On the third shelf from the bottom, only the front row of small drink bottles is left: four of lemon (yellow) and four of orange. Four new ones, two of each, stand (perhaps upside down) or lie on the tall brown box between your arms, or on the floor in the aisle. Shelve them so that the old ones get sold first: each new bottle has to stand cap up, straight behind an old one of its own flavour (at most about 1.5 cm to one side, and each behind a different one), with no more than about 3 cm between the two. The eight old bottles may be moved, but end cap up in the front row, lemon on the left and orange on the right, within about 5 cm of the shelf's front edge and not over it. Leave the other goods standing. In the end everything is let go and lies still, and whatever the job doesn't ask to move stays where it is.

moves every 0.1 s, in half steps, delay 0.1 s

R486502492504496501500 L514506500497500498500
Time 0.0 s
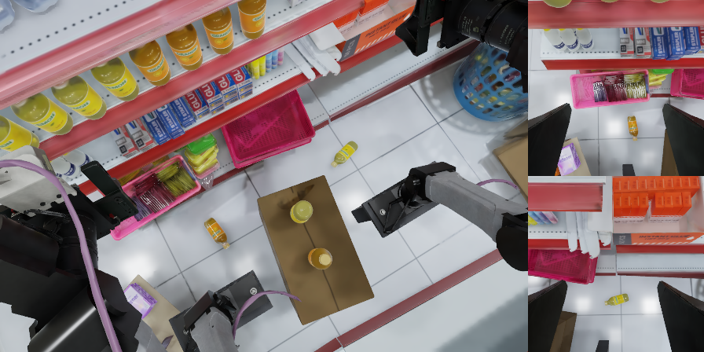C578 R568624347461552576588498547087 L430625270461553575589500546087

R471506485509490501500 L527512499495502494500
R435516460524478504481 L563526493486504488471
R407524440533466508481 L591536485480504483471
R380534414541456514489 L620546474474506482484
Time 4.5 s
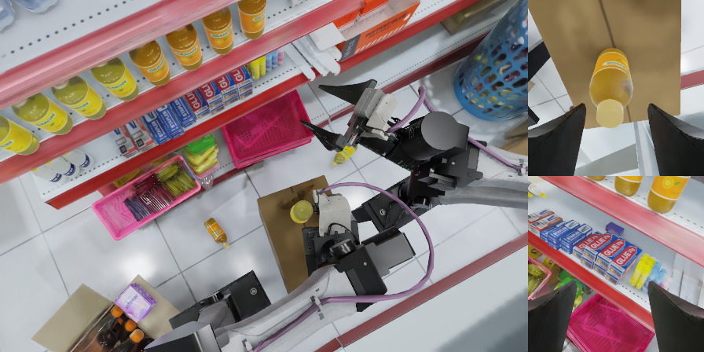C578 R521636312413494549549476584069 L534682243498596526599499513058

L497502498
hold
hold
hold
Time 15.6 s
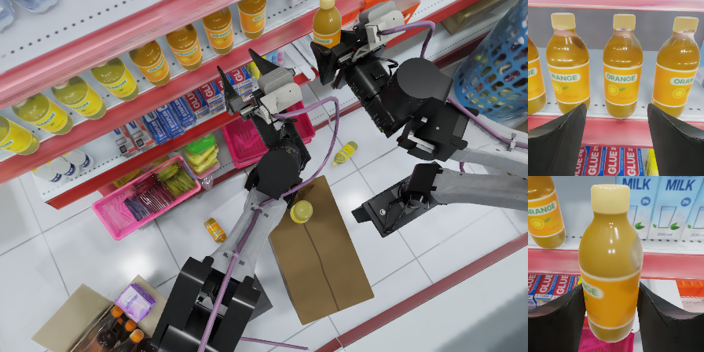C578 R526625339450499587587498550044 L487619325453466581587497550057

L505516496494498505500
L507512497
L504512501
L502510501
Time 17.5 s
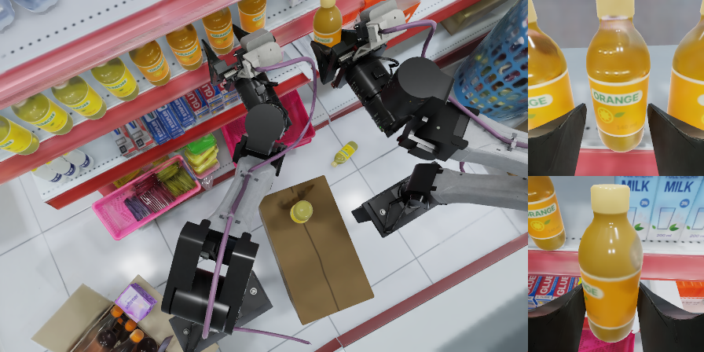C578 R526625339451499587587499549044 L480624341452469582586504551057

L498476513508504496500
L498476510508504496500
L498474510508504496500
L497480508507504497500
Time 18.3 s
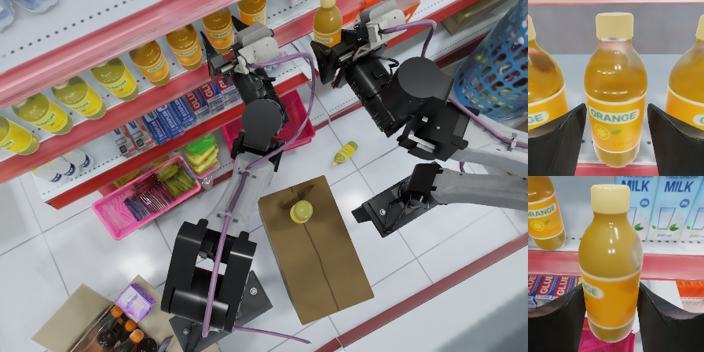C578 R526625339451499587587499549044 L480621343454467582587500549057

hold
hold
L498500499500498500460
L498500499500498500460
L500500500499500502460
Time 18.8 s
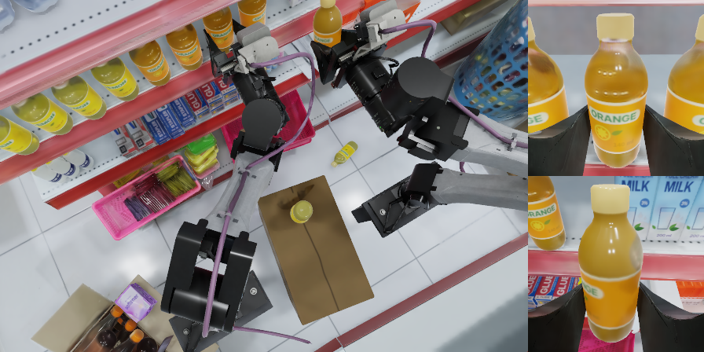C578 R526625339451499587587499549045 L480621343454467582587500549045

L500500500500500500460
L500500500500500500460
L500492503494500498490
L501484506489500495490
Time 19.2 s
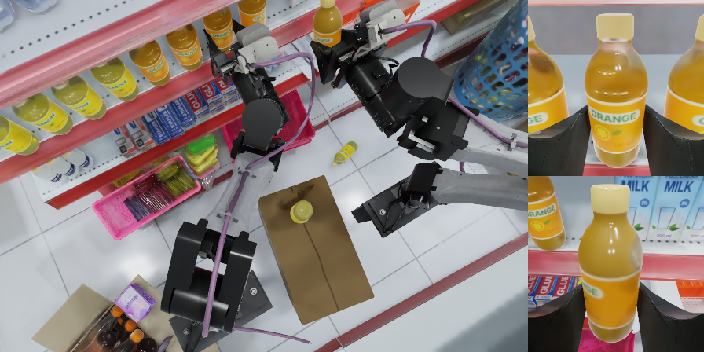C578 R526625339451499587587499549045 L480621343454468583587501549045

L502484497479498485490
L501484484472498478490
L503484468472496471490
L505488462472494466490
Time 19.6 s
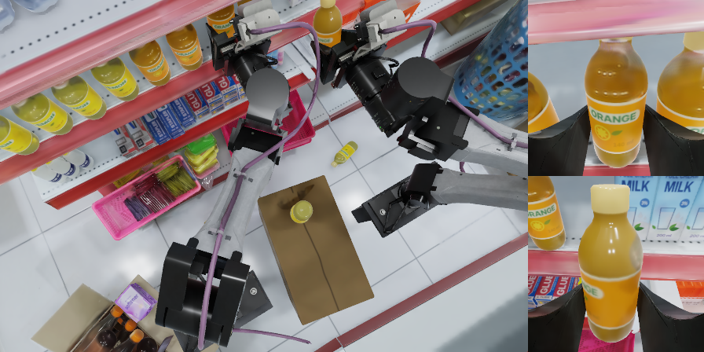C578 R526625339451499587587499549045 L480621344454492588588510547045

L513498450481492467490
L524508444491492472490
L532520437499494480490
L534530434502494487490
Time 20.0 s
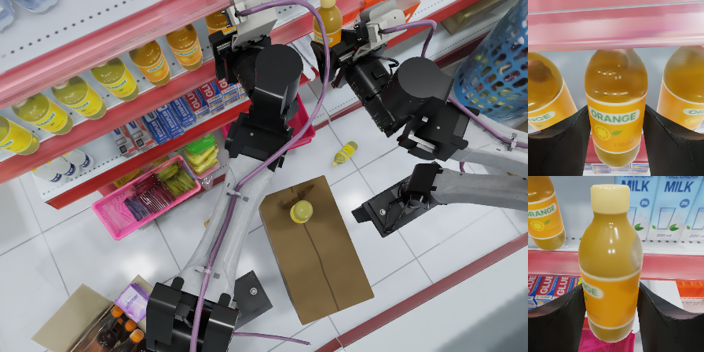C578 R526625339451499587587499549045 L484623338452506588588506547045

R488500496 L529514413511494495490
R475498490498498499490 L519476392523492499490
R439498472496498499490 L457450377523492499490
R410494454496496499490 L394450372513492499490
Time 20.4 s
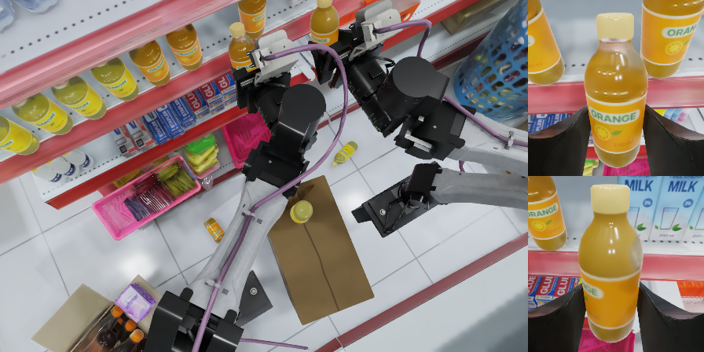C578 R522624338450501587587498550045 L491629326456504590590503544045

R384498439 L356458378510492500490
R377498436 L356466388510494500490
R393498447496508502490 L392480410509502501490
R411500463497512500490 L419492427506506502490
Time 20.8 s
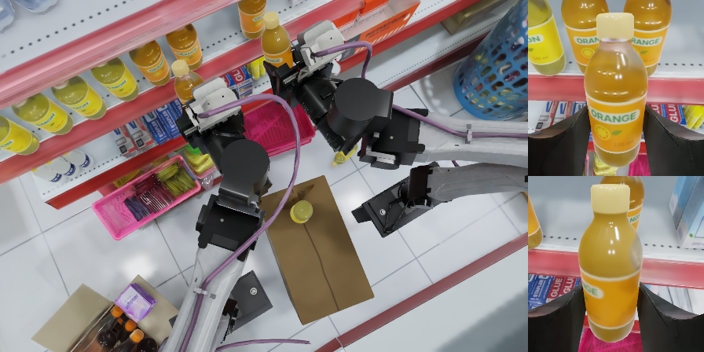C578 R497624326446503584584496554045 L463624305447501585585500553045

R446498479498514503490 L454496451505508503490
R465500488498512503490 L474496467505508503490
R487500494499508504490 L494496481505508503490
R495498497499506504490 L498498486502506504490
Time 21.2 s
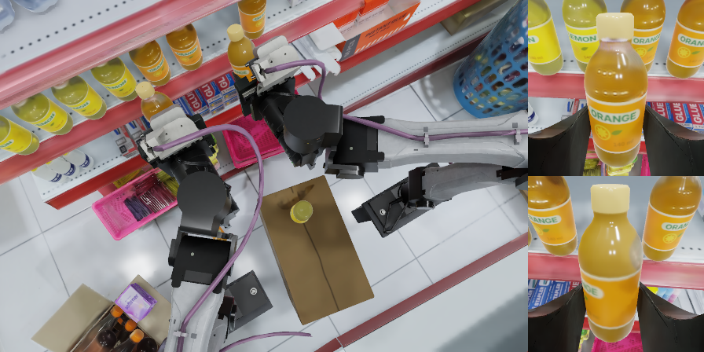C578 R491624324450503586586497550045 L458624301449500586586500551045

R501500496 L501496488
R499502494 L498494489
R497502493 L496492488
R496502492 L495492487
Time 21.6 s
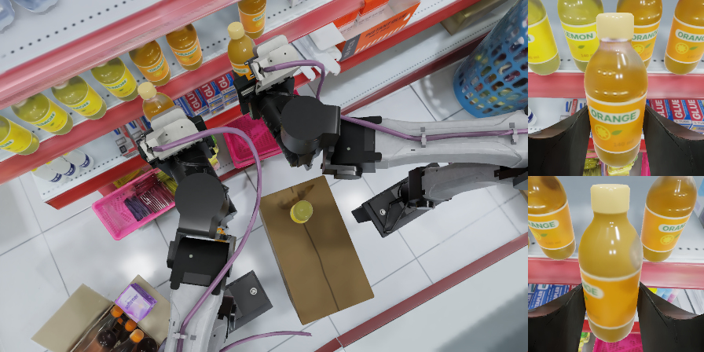C578 R491624324451503587587497549045 L459624301451501587587501549045

R496502495 L496492488
R497502498 L497494493
hold
hold
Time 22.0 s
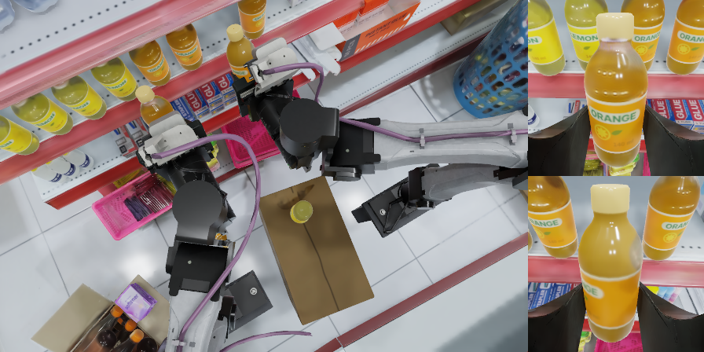C578 R491624324451503587587498549045 L458624300451499587587501549045

hold
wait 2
R492502511
R485506521497498498490
R474504545
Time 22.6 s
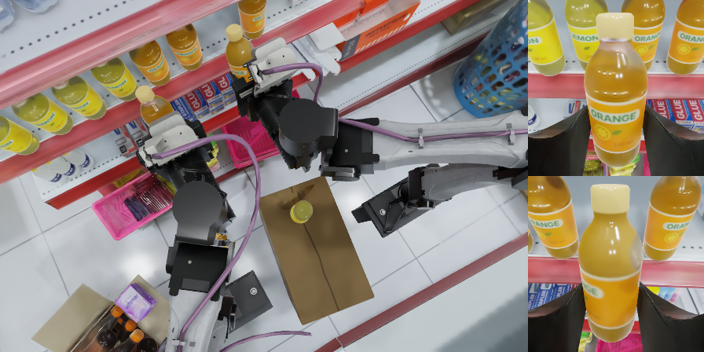C578 R489624324451503587587498549045 L458624300451499587587501549045

R466500566495498497490
R466486574
R466476566498496499490
R468474553510496507490
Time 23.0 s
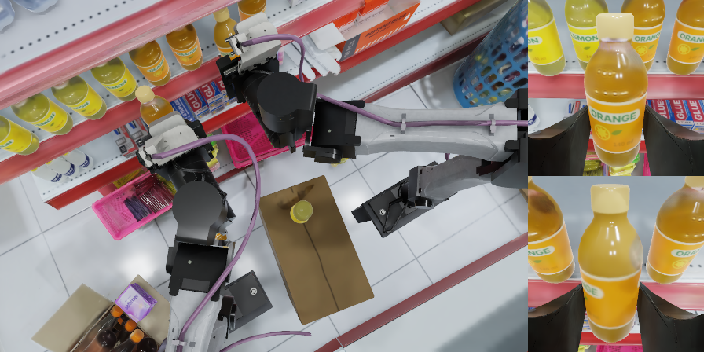C578 R484623334453505588588498548045 L458624300451499587587501549045

R473478549521496512490
R481498541533496508490
R491512538541498504490
R498516535543498501490
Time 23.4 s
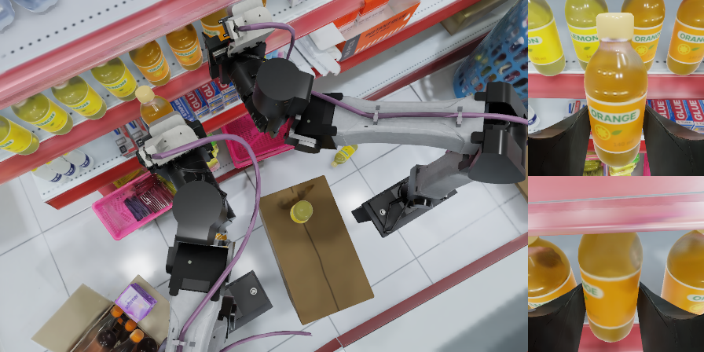C578 R478619340453485587587508548045 L458624300451499587587501549045

R498520535544500499490
R498528530531500490490
R496534527520498482490
R497532518512496479490
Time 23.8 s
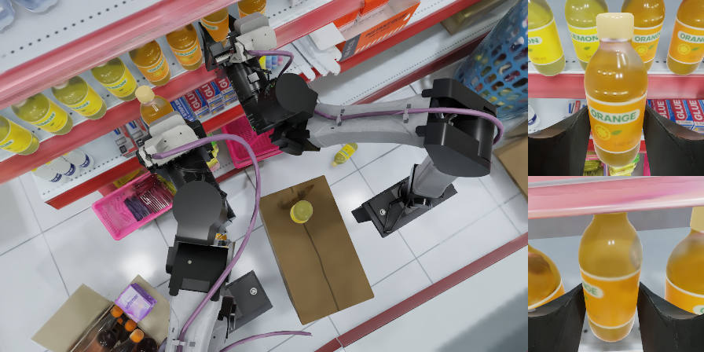C578 R478619344457467584588506547045 L458624300451499587587501549045

R498528510507496483490
R500528507504496483490
R500526507505496486490
R500526507505496486490
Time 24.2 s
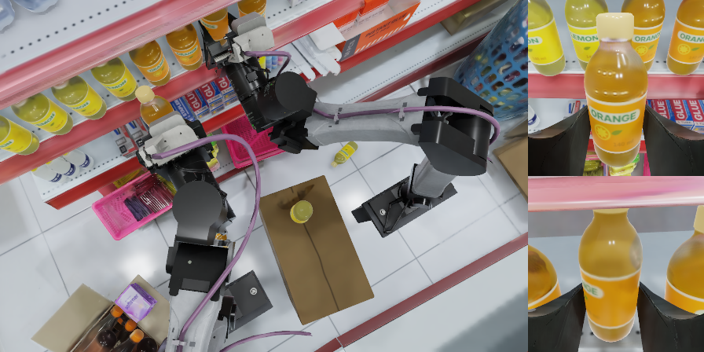C578 R477620344456467584588504548045 L458624300451499587587501549045

R500528507505496486490
R500522507504498488490
R501514506503498492490
R500506503
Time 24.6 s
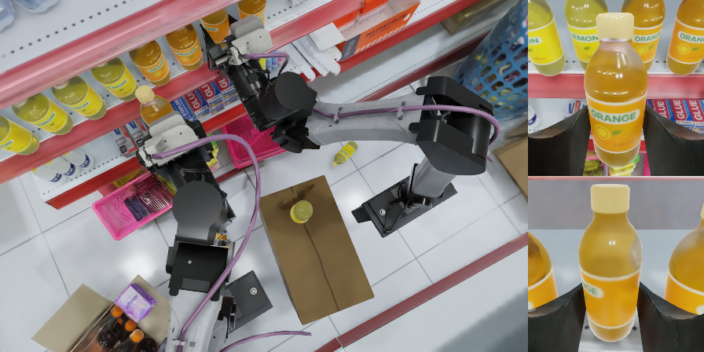C578 R477622345453468582587499549045 L458624300451499587587501549045

R500504500
R502504501
R503504500
R503504500
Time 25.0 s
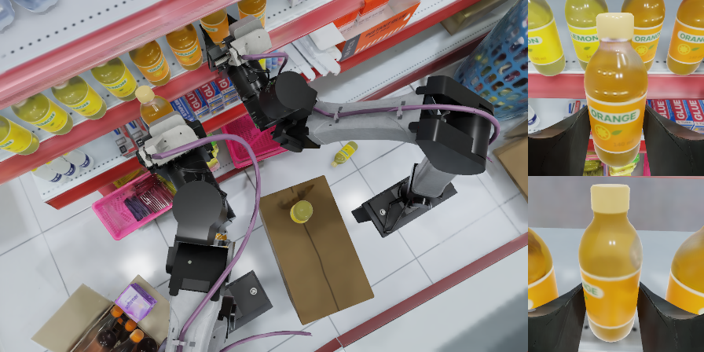C578 R477622345452467582587498550045 L458624300451499587587501549045

R503504500
R502504501
R502504501
R502504501
R502504501
R502504501498502499514
R502504501498502499508
R502504501498502499506
R502502501
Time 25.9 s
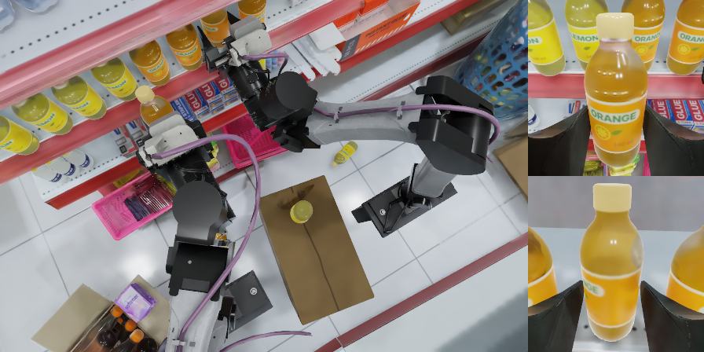C578 R477622345452467582587498550052 L458624300451499587587501549045

hold
hold
hold
R506498487
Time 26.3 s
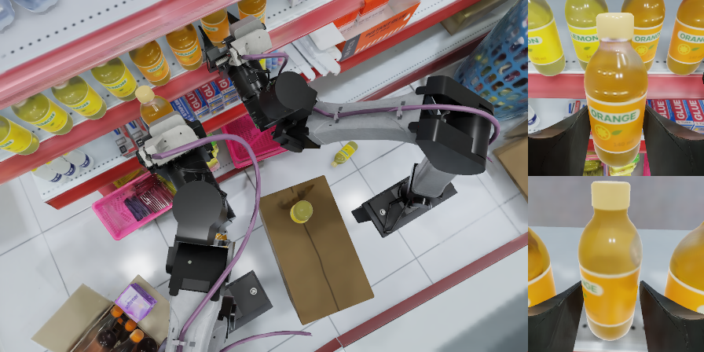C578 R478623345453468582587498549052 L458624300451499587587501549045

R512498476
R522494454497500500500
R531482434
R530474436499500504500
